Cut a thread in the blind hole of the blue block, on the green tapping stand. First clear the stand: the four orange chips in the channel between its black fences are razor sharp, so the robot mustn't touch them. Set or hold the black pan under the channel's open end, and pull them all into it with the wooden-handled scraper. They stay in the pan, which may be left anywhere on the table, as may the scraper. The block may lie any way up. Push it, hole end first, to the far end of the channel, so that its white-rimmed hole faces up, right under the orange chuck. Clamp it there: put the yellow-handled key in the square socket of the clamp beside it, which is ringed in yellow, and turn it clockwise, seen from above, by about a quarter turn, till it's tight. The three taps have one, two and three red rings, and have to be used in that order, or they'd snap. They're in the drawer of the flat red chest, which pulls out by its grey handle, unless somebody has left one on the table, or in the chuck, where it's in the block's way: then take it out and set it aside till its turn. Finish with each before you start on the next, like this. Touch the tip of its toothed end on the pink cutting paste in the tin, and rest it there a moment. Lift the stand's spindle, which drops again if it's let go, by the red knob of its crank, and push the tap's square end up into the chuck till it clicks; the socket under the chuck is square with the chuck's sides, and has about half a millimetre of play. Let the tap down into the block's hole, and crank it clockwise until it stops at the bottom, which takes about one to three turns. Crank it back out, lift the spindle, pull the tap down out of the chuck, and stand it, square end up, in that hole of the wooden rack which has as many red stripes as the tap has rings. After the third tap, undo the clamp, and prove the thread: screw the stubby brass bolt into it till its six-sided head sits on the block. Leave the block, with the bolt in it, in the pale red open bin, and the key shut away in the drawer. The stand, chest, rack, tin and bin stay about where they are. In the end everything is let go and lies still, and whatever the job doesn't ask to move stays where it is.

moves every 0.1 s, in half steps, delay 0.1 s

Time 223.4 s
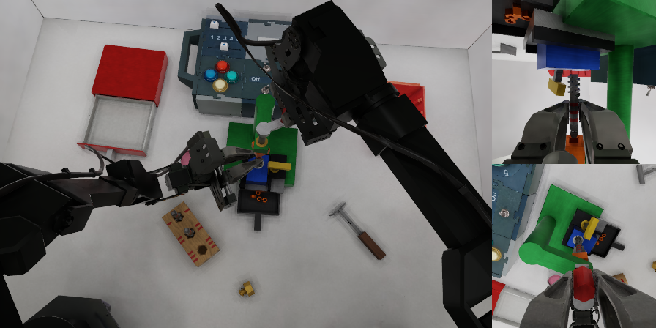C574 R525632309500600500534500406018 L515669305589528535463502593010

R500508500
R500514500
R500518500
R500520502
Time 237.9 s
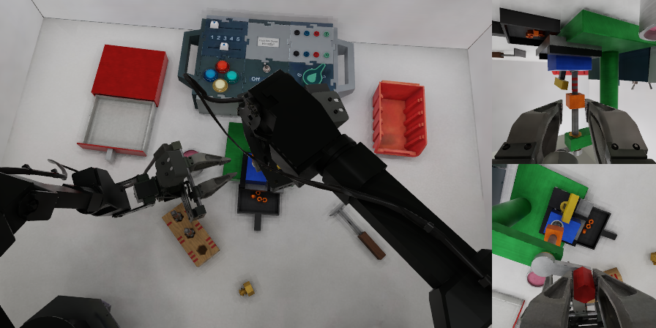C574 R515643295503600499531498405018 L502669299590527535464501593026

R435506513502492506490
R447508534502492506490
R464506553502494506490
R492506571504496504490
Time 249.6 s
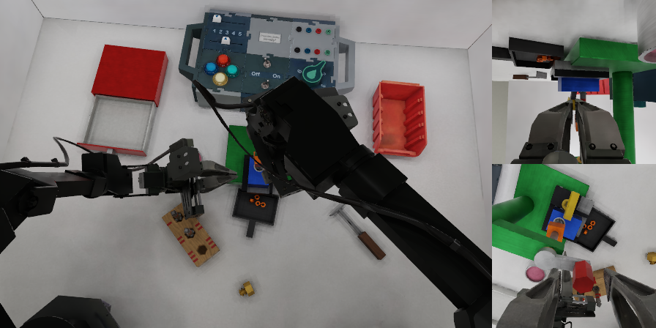C574 R517641293499600501534501406040 L503676297590541517481501598002

R500506498 L502478504503484492500
L502478504503486492500
L500476504503484492500
L500474504503480492500
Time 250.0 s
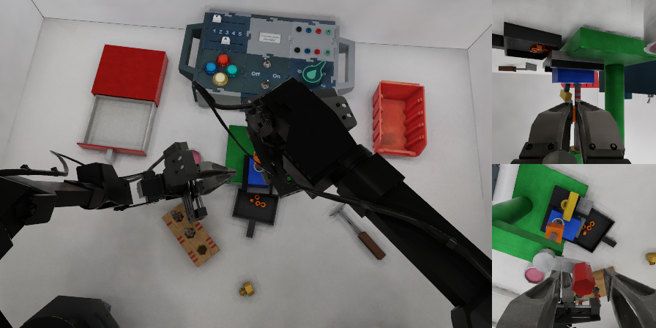C574 R517642293500600500534500406040 L503672297589536529468501595002

L502474502503482492500
L502484500503488494500
L502488502504494498500
L502490502
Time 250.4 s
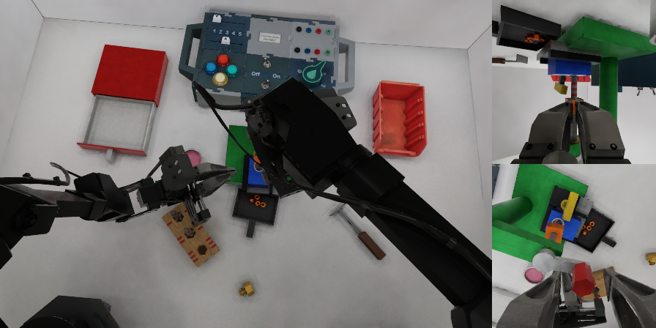C574 R517642293500600500534500406040 L503670298587533536461502592002

L502492502
L504492500
L502494502
L502496500
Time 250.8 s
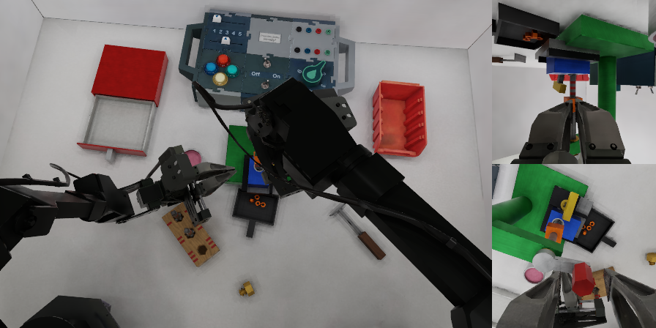C574 R517642293500600500534500406040 L503670298587532537460501592002

hold
hold
hold
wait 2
R500500500500498500460 L500500500500500500526
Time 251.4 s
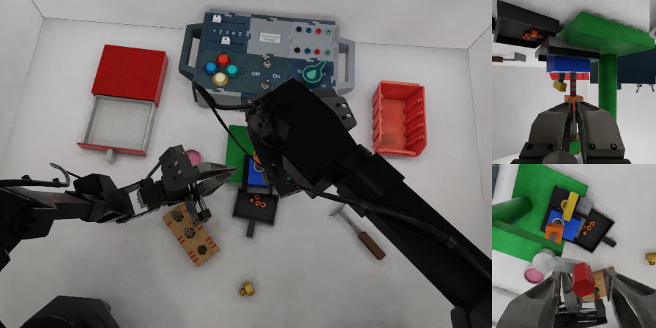C574 R517642293500600500534500406040 L503669298587532537461500592002

R500500502500498500460 L500502498500502500526
R500500502500500498474 L500502500498500500515
R500500500500500500481
R498500502500500500481
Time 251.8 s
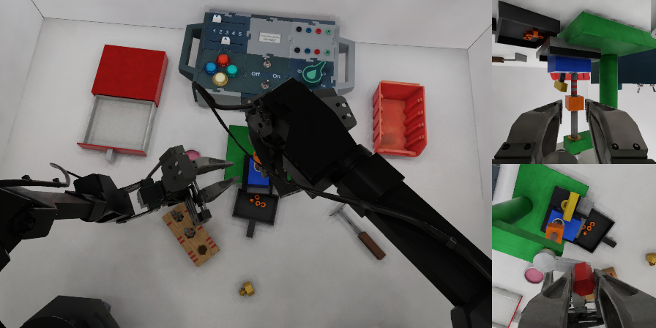C574 R517642293500600500534501406019 L503669297587532537461500592026

R500500500500500500481
R525502514
R550504526
R573506538
R592510549500506498490
R595508562502510498490
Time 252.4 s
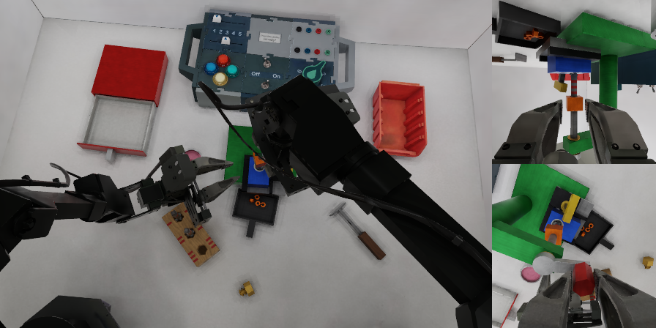C574 R519642294498600499539500408019 L503669298587532537461501592026

R590510571502512496490
R545508563502508496490
R520508553498508494490
R490506547498506494490
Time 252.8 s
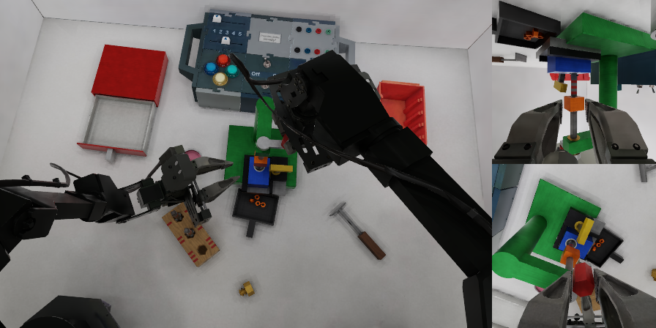C574 R526642303497600501537502407019 L503669298587533537461501592026

R465508541498506494490
R468508525
R449506510
R428508500
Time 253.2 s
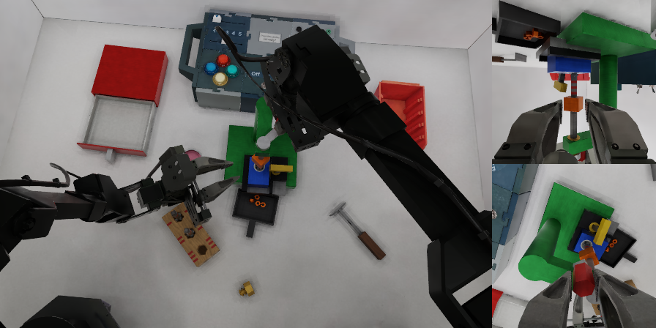C574 R523642311500600500533501405019 L503669298587533537461501592026

R423506494
R412506479498494500490
R401506468498494500490
R415506467498492500490
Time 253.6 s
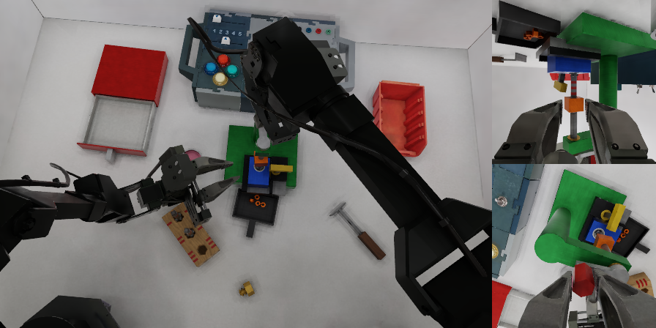C574 R513642313500600502531502405019 L503669298587533537461501592026

R430506458496494500490
R441508461
R450506450
R455508435500492504490
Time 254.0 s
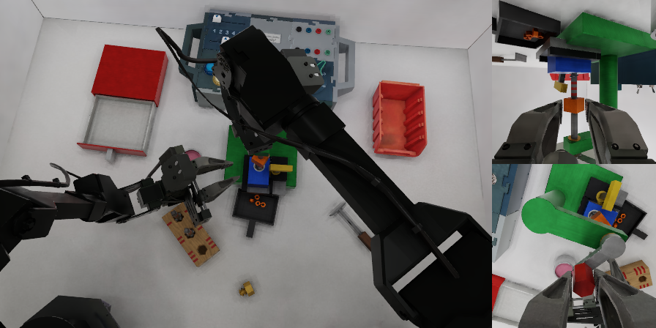C574 R507642308502600500530499405019 L503669298587533537461501592026

R484506433500490504490
R507506433498490504490
R538504447498494502490
R563506463
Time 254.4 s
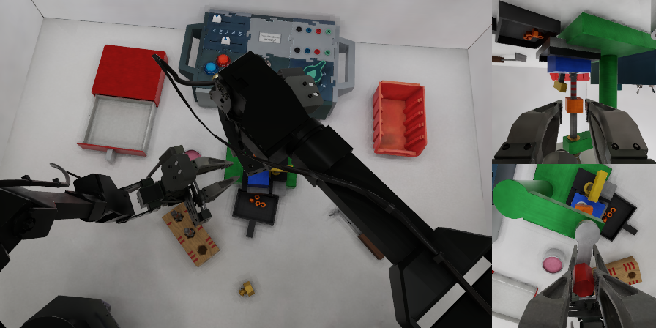C574 R506641300500600501533501406019 L503669298587533537461501592026

R562504479
R582504499
R597506512
R594506520500508498490
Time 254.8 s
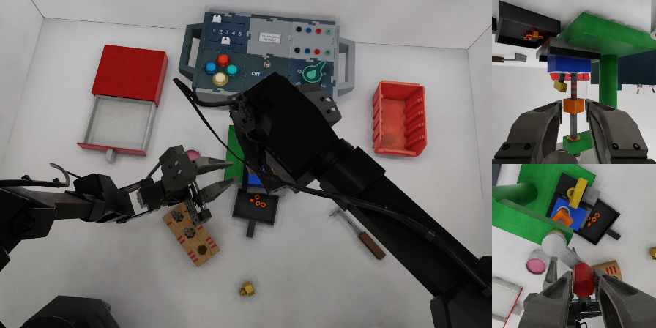C574 R513641294499600500538500407019 L503669298587533537461501592026

R599508536502510498490
R598506548502508498490
R575508552502506498490
R554506544
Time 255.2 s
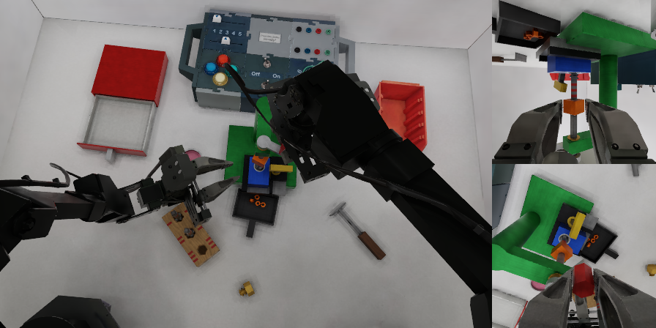C574 R525641299497600501537502407019 L503669298587533537461501592026

R536506549498506494490
R519504555498508494490
R488506549498506494490
R461506541500504496490
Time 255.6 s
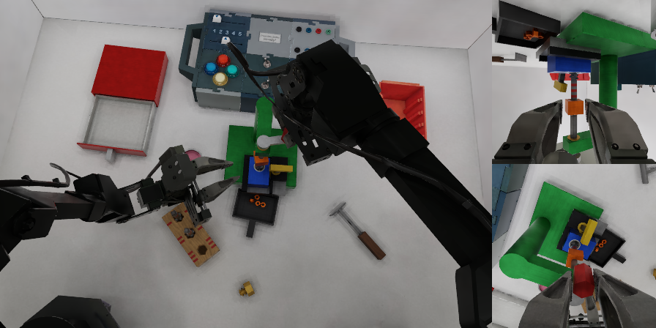C574 R525641306498600500536501407019 L503669298587533537461501592026

R464506525
R447506508
R426506500
R423504494
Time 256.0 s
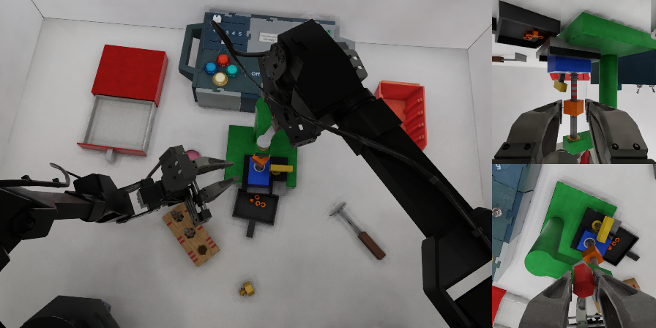C574 R521641312500600501532501405019 L503669298587532537461501592026

R410504477
R401504466496494500490
R417504465496494500490
R432504457496494500490
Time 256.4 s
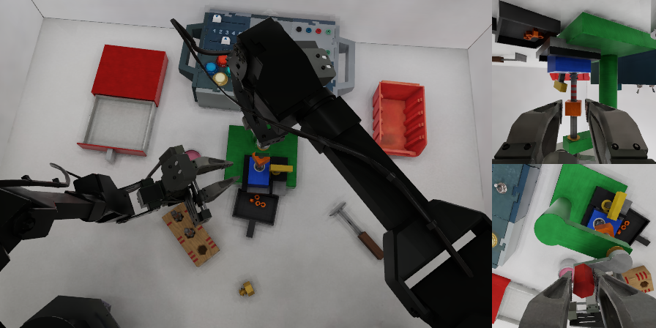C574 R509640311501600501532501405019 L503669298587532537461501592026

R441504463
R450504450
R459504437500494502490
R486504433500492504490
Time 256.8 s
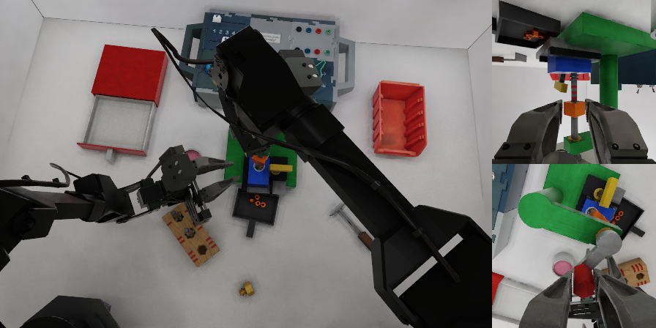C574 R506640307502600500530499405019 L503669298587532537461501592026

R511504433500490504490
R542502448498494502490
R565504465
R565504481
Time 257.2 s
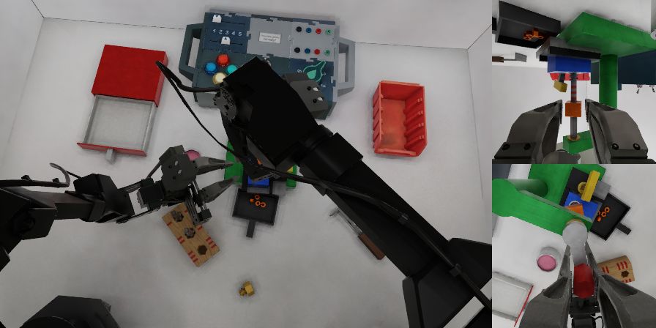C574 R508640297499600501535501406018 L503669298587532537461501592026

R582504501
R597504514
R594504522502508498490
R597506538502510498490
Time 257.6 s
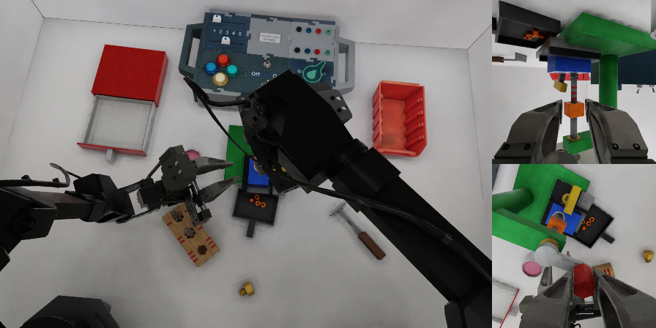C574 R517640293499600498538499407018 L503669298587532537461501592026

R592504549504508500490
R566504551
R552504544
R534504551498506494490
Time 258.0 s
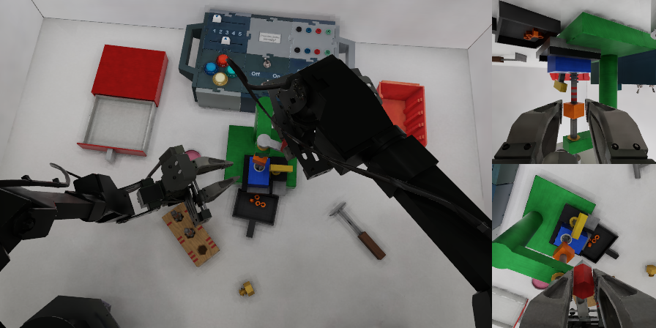C574 R525640300497600501537502407018 L503669298587532537461501592026

R514504553498508494490
R486502547498506494490
R459502541500506496490
R466504525
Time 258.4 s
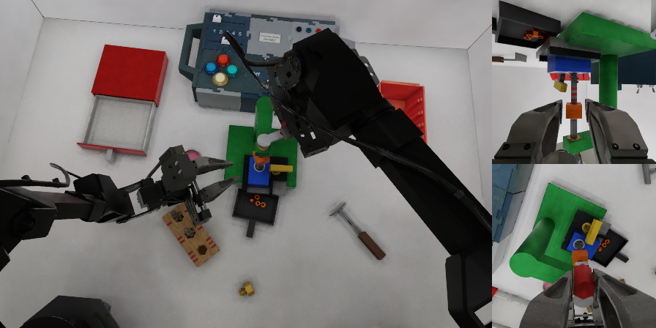C574 R524640308499600500535500406018 L503669298587532537461501592026

R455502518
R441502513
R436502507
R438504497
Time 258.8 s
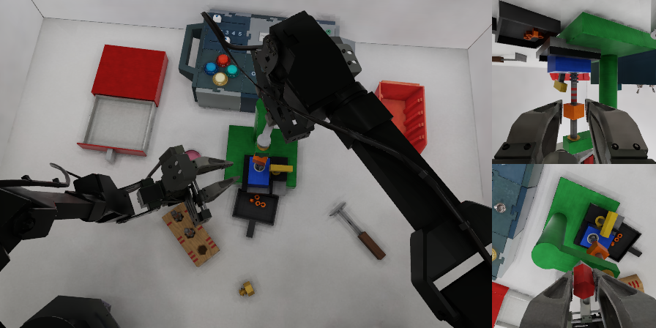C574 R518639313500600500532500405018 L503669298587532537461501592026

R457492493 L508490505
R473482492 L519482508
R490470497 L527474514
R492458499 L529472514
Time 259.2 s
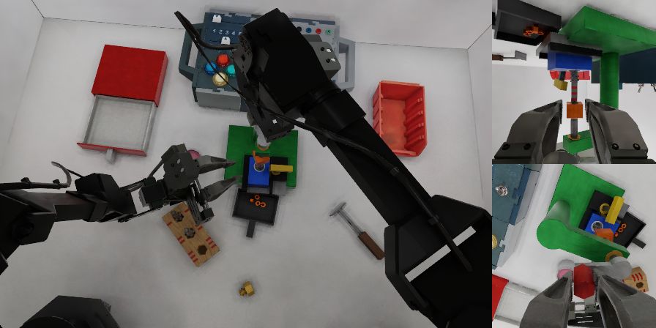C574 R512639313501600499533499406018 L505668298587533537461501592026

R492452499 L534480517
R492454499 L534486519
R492460499 L532494517
R492466497 L519498512
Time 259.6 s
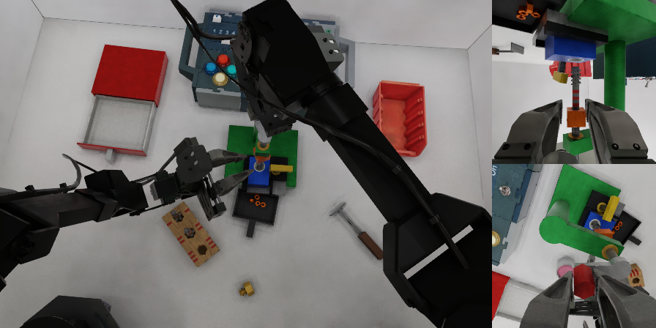C574 R513634313501600499533498406018 L510665300587532536461501592026

R492476497 L515500513
R490480497 L515504511
R492482499 L517504511
R492484497 L517508511
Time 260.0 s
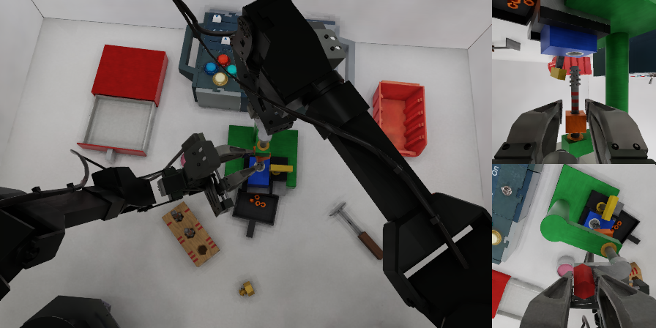C574 R513633313501600499533498406018 L514664302587532537461500592026

R492482497 L515508511
R494484498 L515508511
R494486498 L511510507
R496488498 L506508505
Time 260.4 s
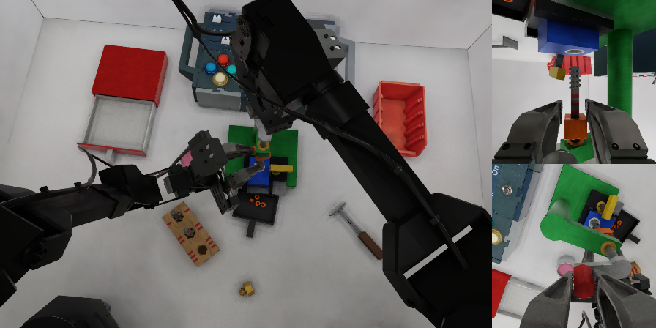C574 R512633313501600499533499406018 L516664303587532537461500592026

R496488498 L504506504
R496488498 L502506504
R498492498 L502506504
R500492500 L500506502
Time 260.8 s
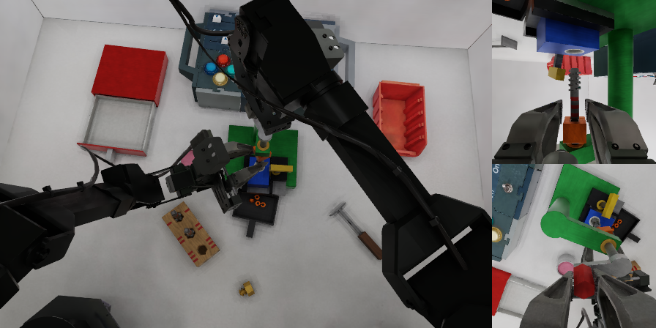C574 R512632312501600499534499406018 L517664303587532537461500592026

R502494502 L500504502
L500502502
hold
hold
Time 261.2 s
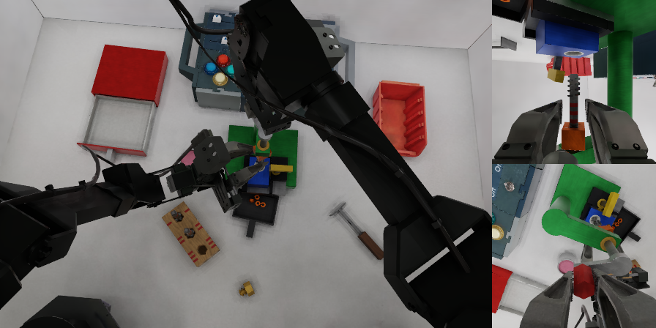C574 R511631312500600500534500406018 L517665303587532537461501592026

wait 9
L498500500500500500473
L500500500500500500473
L500498500500500498486
L500500500500500500491
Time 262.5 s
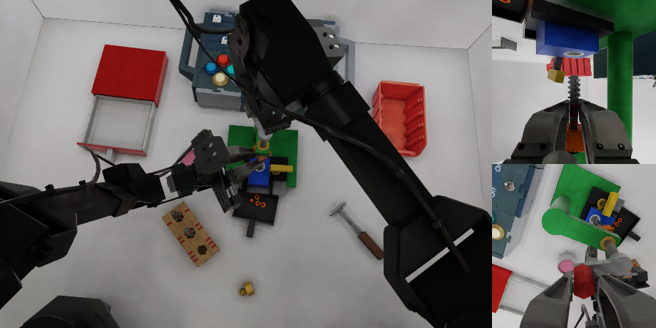C574 R511631312500600500534500406018 L517665303587533537461501592010

L500500500500500500491
L500500500502500500491
L498508498
L498514498
L496520498
L496522500
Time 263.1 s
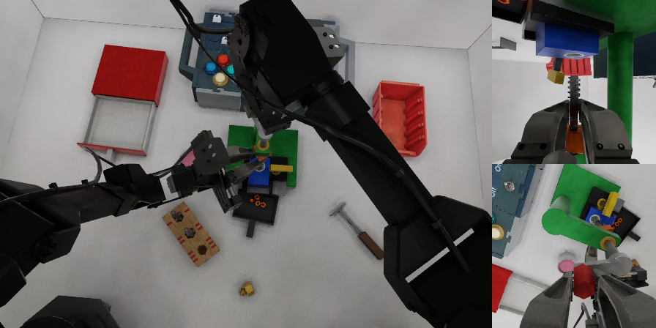C574 R511631312500600500534500406018 L517666303587532537461501592010

L496522498
L496518498
L496514500
L498508500
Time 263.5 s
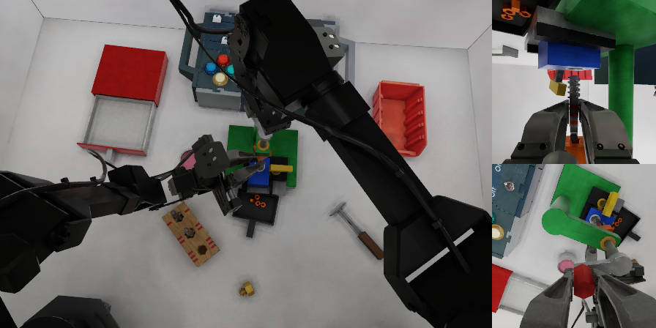C574 R511631312500600500534500406018 L517669303587532537461501592010

hold
hold
L498498502
hold
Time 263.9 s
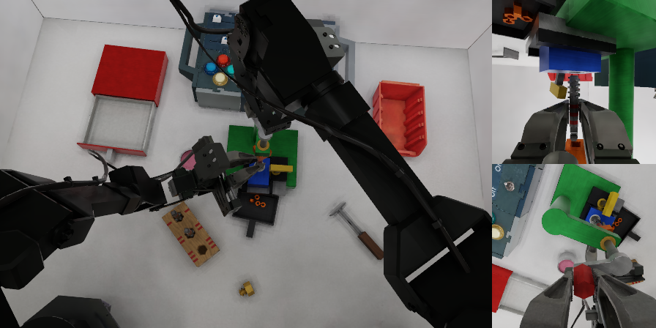C574 R511631312500600500534500406018 L516670303587532537461501592010

L498498502
hold
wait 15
L471500488
L446498474
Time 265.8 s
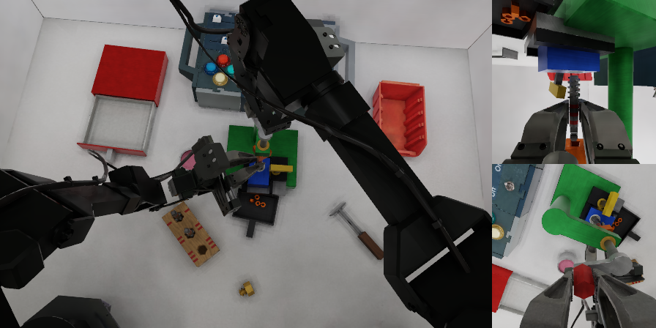C574 R511631312500600500534500406018 L516670302587532537461500592010

L442494475
L462482471496486496491
L483476463489474493491
L498466448489466491491
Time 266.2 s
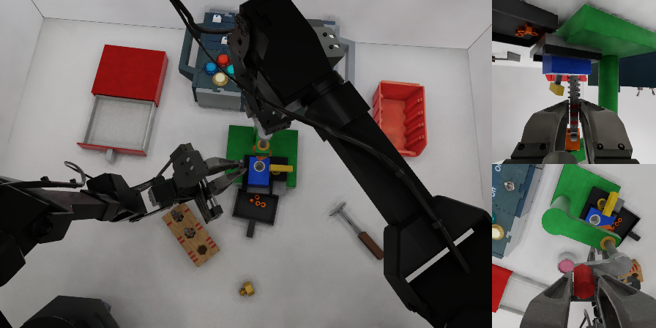C574 R511631312500600500534500406018 L507670299585533542455503589010

L505462437491462491491
L501464434493462491491
L493470436495462490491
L481484439496462496491
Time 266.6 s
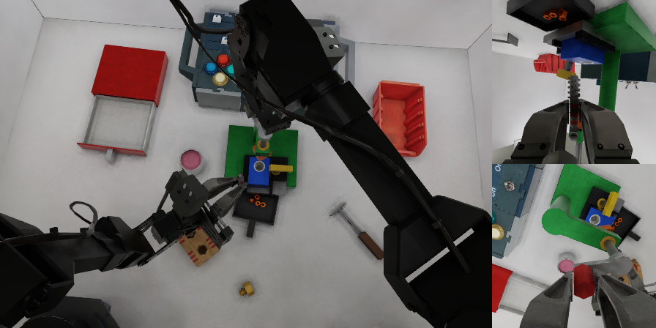C574 R511631312500600500534500406018 L507664290575531558436510576010

L473494442494460500491
L465508443495460506491
L457520443495460510491
L449528444497462514491
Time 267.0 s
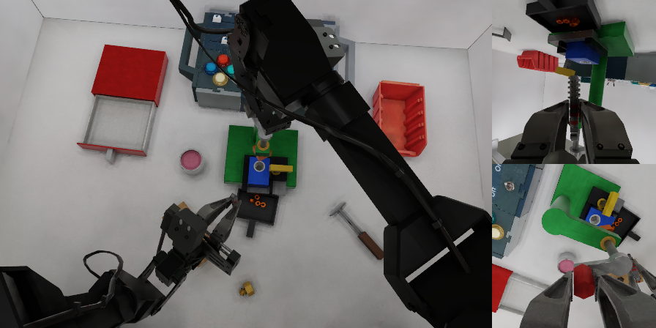C574 R511631312500600500534500406018 L503663280559533574420512559010

L447532446499462514491
L443538446503460516491
L448534450505462516491
L465524465505474512491
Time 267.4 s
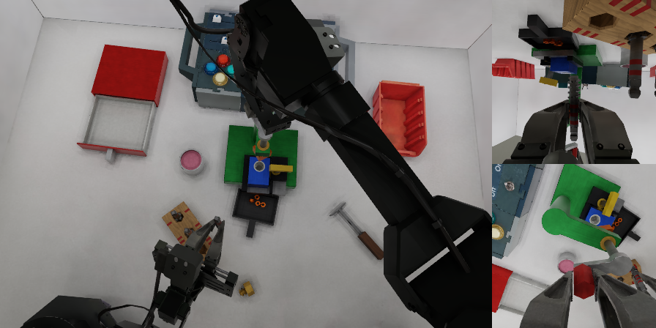C574 R511631312500600500534500406018 L495668271538536585408506538010

L472520472505476508491
L474520476504474506491
L478518472504476504491
L484516475504484504491
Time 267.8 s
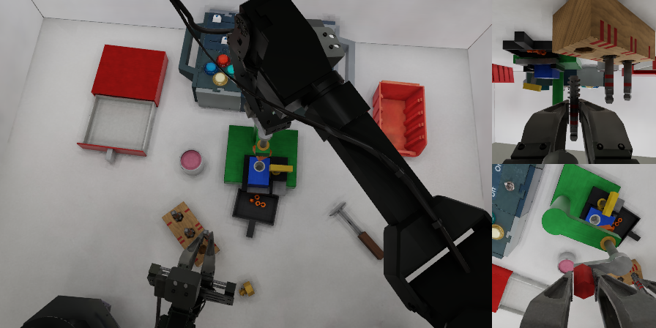C574 R511631312500600500534500406018 L490671266521535591403502522010

L484512481502484502491
L487512483502486502491
L487512485502486500491
L489512485502486500491
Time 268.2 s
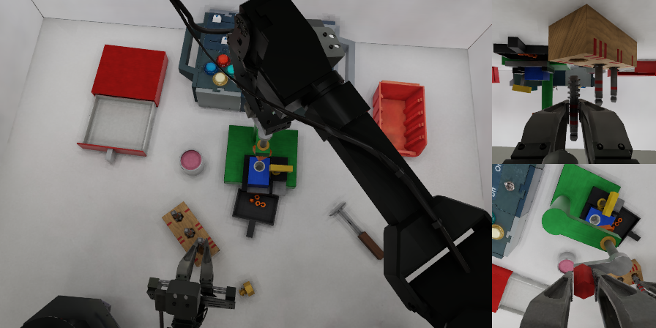C574 R511631312500600500534500406018 L487673263510533594401502510010

L489510485502486500491
L491510487502490502491
L495506490
L498504494
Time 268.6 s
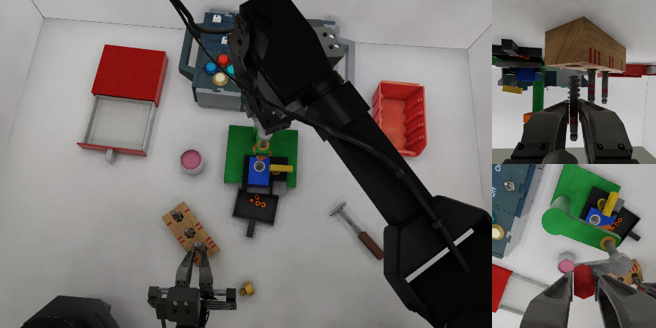C574 R511631312500600500534500406018 L485674262504533594400503503010

L500504494
L502504494
L500504496
hold
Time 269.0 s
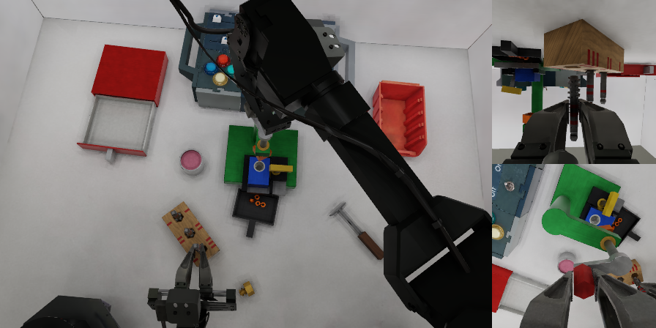C574 R511631312500600500534500406018 L485674261503532595400502503010

hold
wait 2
L502506498496500498491
L502510500492500499491
L502520500492500501491
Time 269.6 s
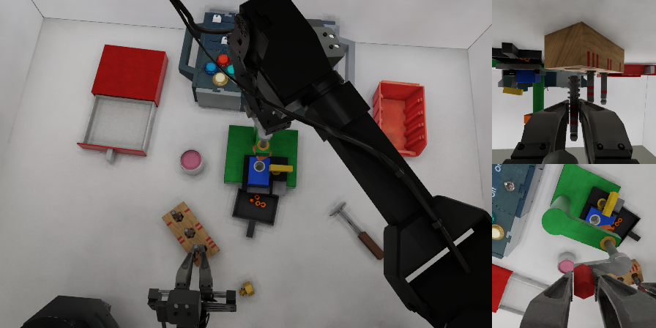C574 R511631312500600500534500406018 L485675261504533594400502504010

L500522502
L498520502
L494516502
L496512500
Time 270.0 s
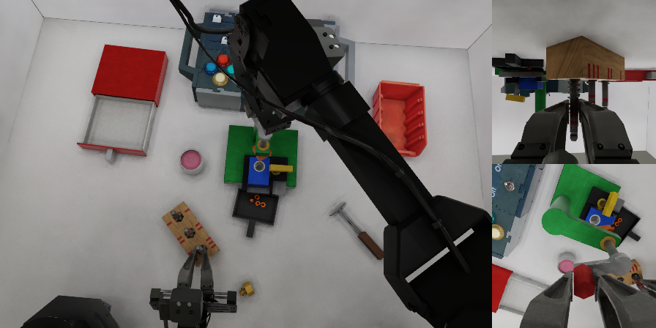C574 R511631312500600500534500406018 L486678261505535593400501505010

L498510496
L502510498
L504510500
L504510504
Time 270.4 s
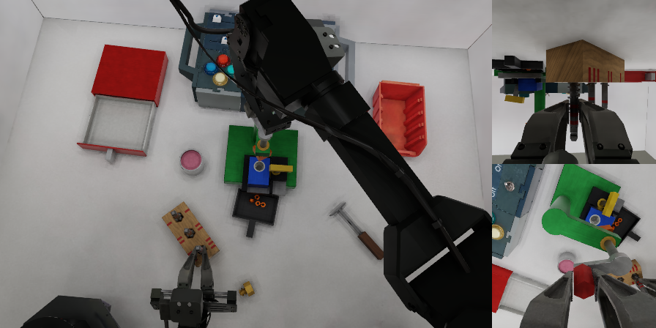C574 R511631312500600500534500406018 L486679261504535594400501504010

L503508508
L499506508
L493506509
L492506503
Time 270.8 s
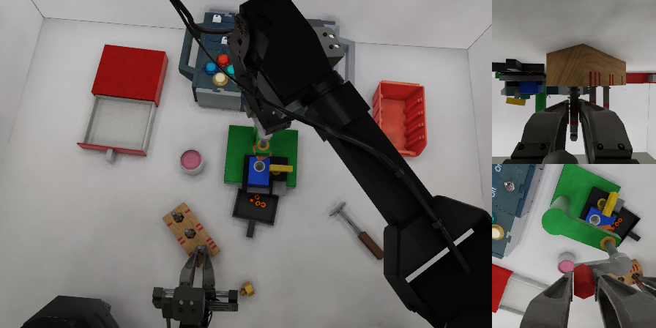C574 R511631312500600500534500406018 L486680261505535593400501505010

L490506501
L494506498
L496508500
L500508500
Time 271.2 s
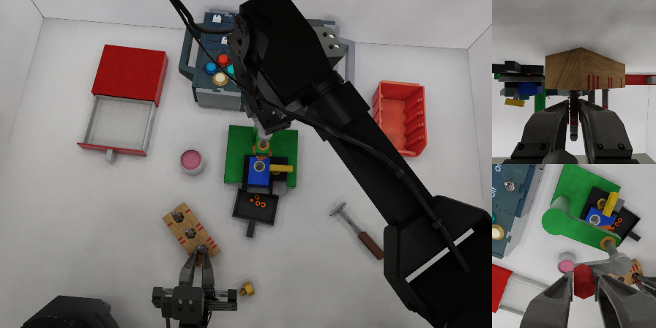C574 R511631312500600500534500406018 L486680261505535593400501505010

L498508500
L498506500
hold
hold
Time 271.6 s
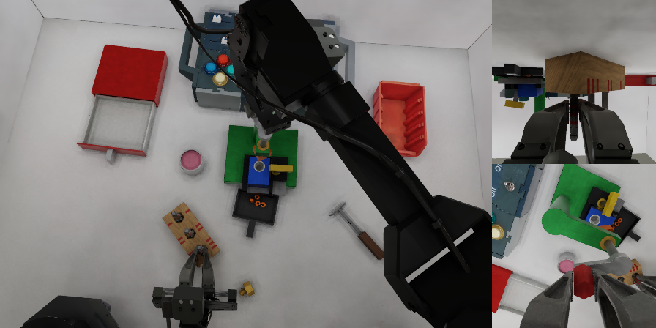C574 R511631312500600500534500406018 L486681261504535593400500505010

hold
hold
hold
hold
hold
